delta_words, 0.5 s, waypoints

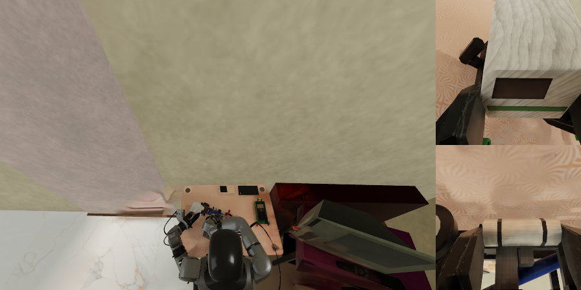R 5 1117 326, 19 87 46, -92 -1 40, 54. L -111 1068 347, 60 30 75, 70 -65 -30, 56. Camera 1145, 2 77 64, 100 -2 0

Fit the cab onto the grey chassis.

R right 0 tipaway 0 close 41 L right 2 down 2 away 6 tipaway 0 close 41
